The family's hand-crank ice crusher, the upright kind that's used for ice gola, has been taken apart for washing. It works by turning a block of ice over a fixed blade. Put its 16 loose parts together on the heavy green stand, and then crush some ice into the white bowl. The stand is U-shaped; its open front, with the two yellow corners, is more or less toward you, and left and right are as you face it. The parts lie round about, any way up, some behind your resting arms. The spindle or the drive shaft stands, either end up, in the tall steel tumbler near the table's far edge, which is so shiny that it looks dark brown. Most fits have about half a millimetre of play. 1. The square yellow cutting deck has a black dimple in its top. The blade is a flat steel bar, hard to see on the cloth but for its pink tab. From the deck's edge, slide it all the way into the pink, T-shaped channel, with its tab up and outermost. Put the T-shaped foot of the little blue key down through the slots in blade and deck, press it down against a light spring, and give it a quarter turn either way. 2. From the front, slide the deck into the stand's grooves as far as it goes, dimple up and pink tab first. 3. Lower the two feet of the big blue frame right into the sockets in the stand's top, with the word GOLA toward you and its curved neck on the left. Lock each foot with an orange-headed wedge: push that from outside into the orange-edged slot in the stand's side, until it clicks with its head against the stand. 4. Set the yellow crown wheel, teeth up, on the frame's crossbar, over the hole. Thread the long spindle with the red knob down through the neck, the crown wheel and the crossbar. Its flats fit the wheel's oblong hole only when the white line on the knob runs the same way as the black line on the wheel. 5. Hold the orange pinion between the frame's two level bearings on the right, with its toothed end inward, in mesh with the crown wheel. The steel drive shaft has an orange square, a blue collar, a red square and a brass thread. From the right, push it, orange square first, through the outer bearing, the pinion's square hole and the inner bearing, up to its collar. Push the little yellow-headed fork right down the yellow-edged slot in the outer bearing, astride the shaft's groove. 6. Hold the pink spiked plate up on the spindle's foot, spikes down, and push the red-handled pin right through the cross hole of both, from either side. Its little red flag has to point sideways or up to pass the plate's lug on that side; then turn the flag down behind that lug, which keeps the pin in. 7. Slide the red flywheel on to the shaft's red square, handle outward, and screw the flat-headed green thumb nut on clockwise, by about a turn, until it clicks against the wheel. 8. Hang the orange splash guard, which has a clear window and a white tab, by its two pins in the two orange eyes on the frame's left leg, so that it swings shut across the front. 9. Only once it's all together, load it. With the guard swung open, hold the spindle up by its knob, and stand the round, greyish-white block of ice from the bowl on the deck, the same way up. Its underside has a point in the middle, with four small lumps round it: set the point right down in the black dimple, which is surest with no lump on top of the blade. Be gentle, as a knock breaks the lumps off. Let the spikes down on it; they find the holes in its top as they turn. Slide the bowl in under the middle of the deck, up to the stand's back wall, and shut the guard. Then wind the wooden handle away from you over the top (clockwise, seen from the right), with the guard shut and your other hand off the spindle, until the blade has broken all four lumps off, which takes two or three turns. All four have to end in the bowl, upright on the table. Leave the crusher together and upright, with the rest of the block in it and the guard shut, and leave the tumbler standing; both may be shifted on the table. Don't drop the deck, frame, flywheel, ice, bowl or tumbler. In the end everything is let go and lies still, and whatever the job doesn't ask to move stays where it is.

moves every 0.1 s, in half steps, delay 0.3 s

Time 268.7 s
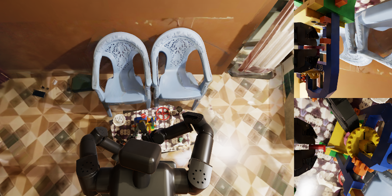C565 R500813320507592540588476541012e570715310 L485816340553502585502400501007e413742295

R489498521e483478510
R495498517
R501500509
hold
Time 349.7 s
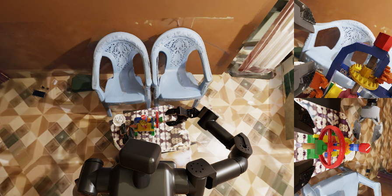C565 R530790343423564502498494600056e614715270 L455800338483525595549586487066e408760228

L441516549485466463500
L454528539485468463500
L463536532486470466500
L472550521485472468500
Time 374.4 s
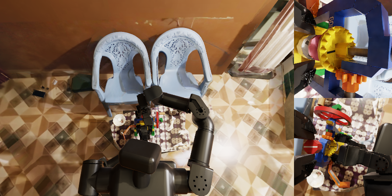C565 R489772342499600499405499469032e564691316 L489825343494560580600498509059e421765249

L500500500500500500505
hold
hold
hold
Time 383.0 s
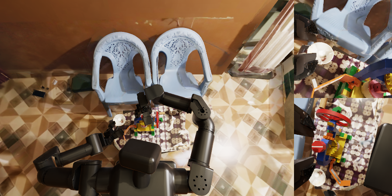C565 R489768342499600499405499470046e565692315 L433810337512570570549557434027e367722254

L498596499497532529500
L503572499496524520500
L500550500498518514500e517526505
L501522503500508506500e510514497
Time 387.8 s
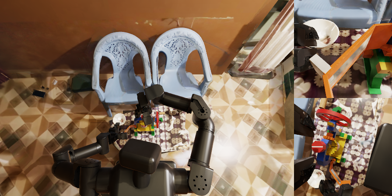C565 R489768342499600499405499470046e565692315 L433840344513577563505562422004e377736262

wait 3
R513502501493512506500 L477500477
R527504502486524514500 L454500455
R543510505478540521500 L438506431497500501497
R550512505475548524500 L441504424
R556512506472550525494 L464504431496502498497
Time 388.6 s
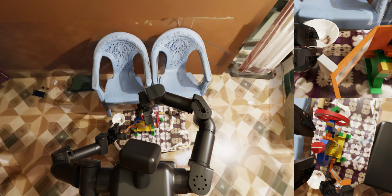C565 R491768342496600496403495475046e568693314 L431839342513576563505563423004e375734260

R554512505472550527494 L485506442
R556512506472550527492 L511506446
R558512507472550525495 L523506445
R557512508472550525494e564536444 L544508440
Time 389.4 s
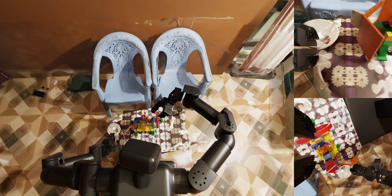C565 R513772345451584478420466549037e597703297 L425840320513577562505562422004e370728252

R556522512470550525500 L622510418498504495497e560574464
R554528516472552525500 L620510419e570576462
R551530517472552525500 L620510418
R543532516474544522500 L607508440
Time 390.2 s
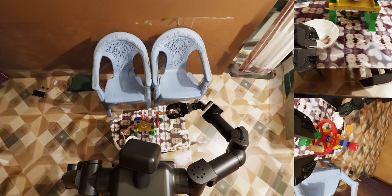C565 R532778351415553500485477596035e611711278 L466843293515578561504561421004e391753243

R503504499e500510494 L562496534
Re500510496 L562496549
L563498556
L555496551499502497497
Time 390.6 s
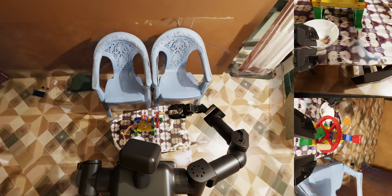C565 R536782352413549506497483598035e612712276 L478844294516578560504560420004e402759246

L540496538e535510514
L523496518e520508498
L514498503
L509500495
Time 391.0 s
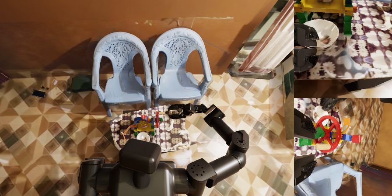C565 R536781352413549506498483598035e612713275 L488844303517579559504560420004e410762252

L510498497
L510498497
L510498497
L507498499
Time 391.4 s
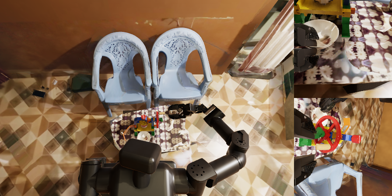C565 R535781352413549506497483599035e612713275 L489844305517579559504560420004e412763252

L507498499
L507498499
L508498497
L507498499
L507498499
L507498499
L507498499
L507498499
L504500500
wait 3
L501500507
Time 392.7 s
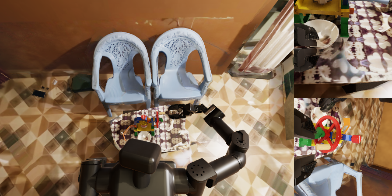C565 R535781352413549506497483599035e612713275 L490844305517579559504560420004e412763252

L501500513502500501497
L500500526
L502500533504500500497
L499500539
L499502539
L498500540
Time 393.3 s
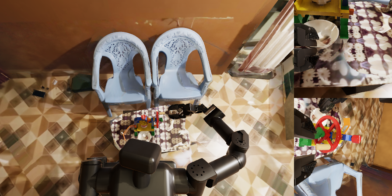C565 R535781352413549506497483599035e612713275 L490844308517578560504560420004e413763253

L500500543
L498500540
L498500540e505500509
L499500530e504500502
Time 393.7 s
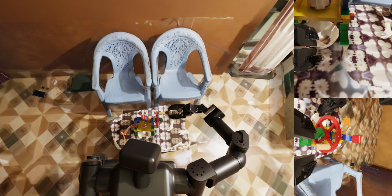C565 R535781352413549506497483599035e612713275 L490845315517578561504561421004e413762256

L498502521
L501504509
L501502509
L500500504
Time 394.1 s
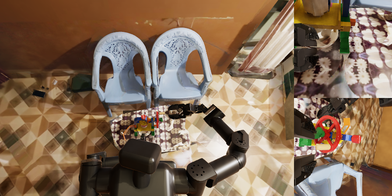C565 R535781352413549506497483599035e612713275 L490845321517577561504562421004e414762258

L499500502
hold
hold
L499500502500500500514
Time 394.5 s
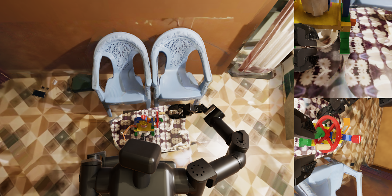C565 R535781352413549506497483599035e612713275 L490845322517577561504561421004e414762259

L499500502500500500512
L499498502500500500510
hold
hold
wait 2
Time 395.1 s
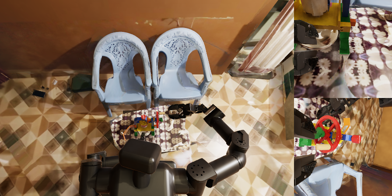C565 R535781352413549506497483599035e612713275 L490845322517577561504562421014e414762259

L497492492
L496484483
L500492478
L502508475
L509518473499500502494
L520522473500500500494
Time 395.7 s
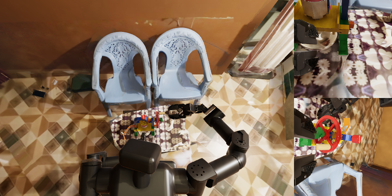C565 R535781352413549506497483599035e612713275 L491843321517577561504562421015e414762259

L519518480500500500487
L513514484500500500491
L508506492
L504504495
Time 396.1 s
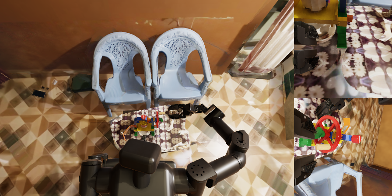C565 R535781352413549506497483599035e612713275 L492846317517577561504561421007e416763256

hold
hold
L502498505
L502500512
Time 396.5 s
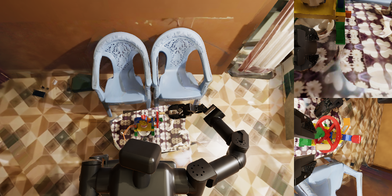C565 R535781352413549506497483599035e612713275 L493847315517577561504561421000e417764255

L502500512
L501500513
L503500514
L501498513
L502498512
L501500513
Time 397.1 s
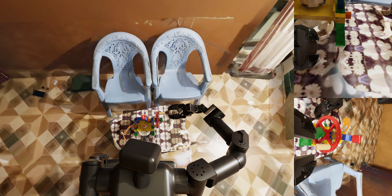C565 R535781352413549506497483599035e612713275 L493847317517577561504562421000e417764256

L501500513
L501498513
L503500514
L502500512
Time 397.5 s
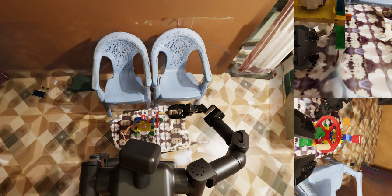C565 R535781352413549506497483599035e612713275 L493847320517577561504562421000e417763257

L501498513
L501500513
L501498513
L501500513
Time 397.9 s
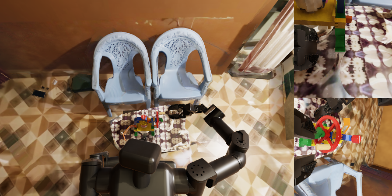C565 R535781352413549506497483599035e612713275 L493847322517577561504562421000e418763259

L501500513
L502500512
L499498517
L500496522e503500499
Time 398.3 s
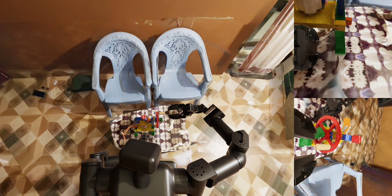C565 R535781352413549506497483599035e612713275 L493847324517577561504561421000e418763260

L500500500500500500500
L500500500500500500500
hold
hold
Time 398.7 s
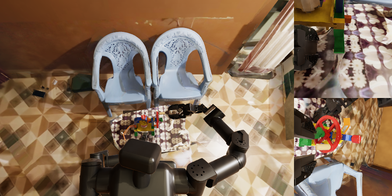C565 R535781352413549506497483599035e612713275 L494848324517579559503560420000e418763260

hold
hold
L496486483
L493474465
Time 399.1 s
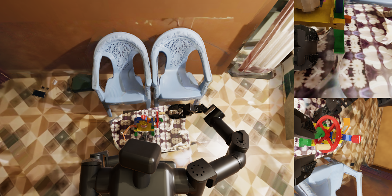C565 R535781352413549506497483599035e612713275 L494848324517579559503560420000e418763259

L489470459
L484472465496500500500
L483464484494498498500
L479460498493496497500
L466432519487494495500
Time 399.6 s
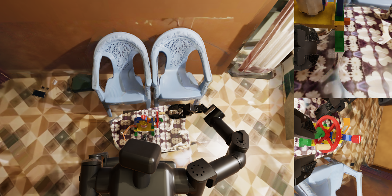C565 R535781352413549506497483599035e612713275 L493843319518579559504560420000e416763258

L458406533480492490500
L455382542482492486500e441464543
L455376536483494484500e443460539
L453376526483496484500
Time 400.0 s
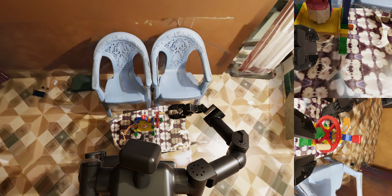C565 R535781352413549506497483599035e612713275 L489832318519583552508551414000e410760261

L450376521483498484500
L448384515486502488500
L445392512486504492500
L446420510488504497500e462466508
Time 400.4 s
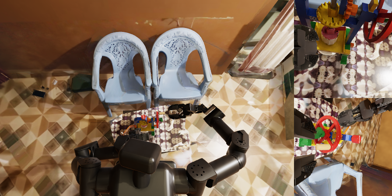C565 R535781352413549506497483599035e612713275 L481809323528588539516536408000e399752269

L448444515493504501500e465468505
L449476514491506507500
L446488517490506509500
L441508523489506511500
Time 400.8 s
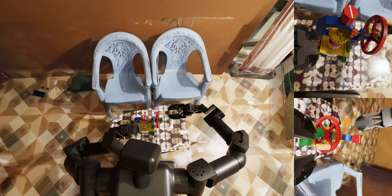C565 R535781352413549506497483599035e612713275 L472790324534590528514525404000e389744272

L437524526487506510500
L434546529485506509500e482494475
L434562529484506507500
L442582526483504499500
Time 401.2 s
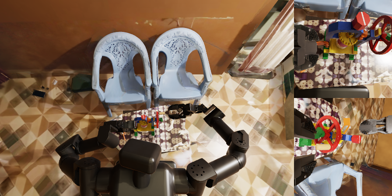C565 R535781352413549506497483599035e612713275 L463789327531593519507517402000e384739272

L449590524484502491500
L460590518486500486500
L471584514490498483500
L484566508493498486500
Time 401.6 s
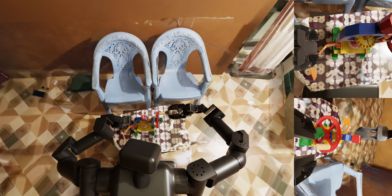C565 R535781352413549506497483599035e612713275 L453801333531595507501507400000e381738268

L492550503494498489500
L498524499497500492500
L499510497
hold
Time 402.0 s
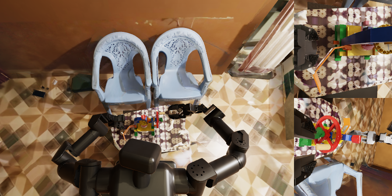C565 R535781352413549506497483599035e612713275 L448817336541591501501501400000e381741264

hold
hold
hold
L505502493
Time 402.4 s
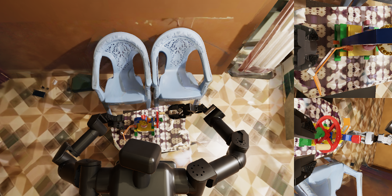C565 R535781352413549506497483599035e612713275 L448818336543590501502500400000e382741263

L511502489
L519500480
L524500473
L528500459
L528500449
L531502446
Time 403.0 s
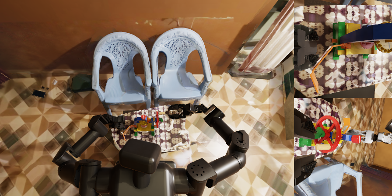C565 R535781352413549506497483599035e612713275 L450818334543590501502500400000e382742262

L531504450
L535502456
L545500458
L552500463
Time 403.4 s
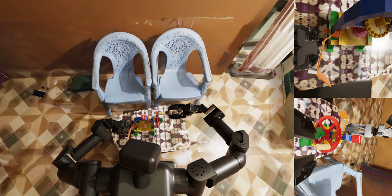C565 R535781352413549506497483599035e612713275 L456818325543590501502500400000e382743259

L555500466
L559498479
L560496490
L562496502
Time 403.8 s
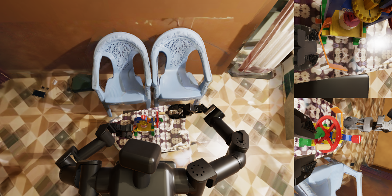C565 R535781352413549506497483599035e612713275 L465818318542591501502500400000e385746257

L562498508
L552498511
L544498507
L534498506
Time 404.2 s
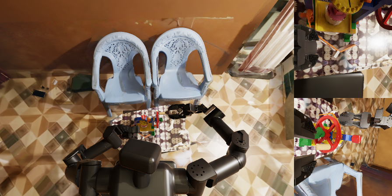C565 R535781352413549506497483599035e612713275 L478818316543590501502500400000e393751261

L527498502
L516500502
L512500503
L506500502
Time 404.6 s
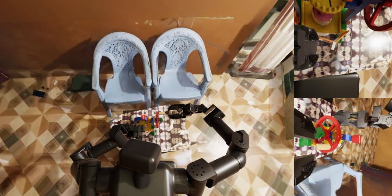C565 R535781352413549506497483599035e612713275 L485818317543590501502500400000e398754265

hold
hold
hold
L498500504
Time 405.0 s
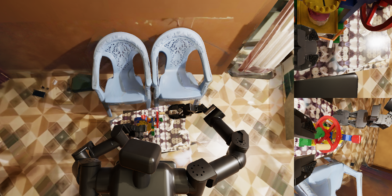C565 R535781352413549506497483599035e612713275 L487818317543590501501500400000e400754266

L499500508
L500500511
L502498512
L500498511
L500500511
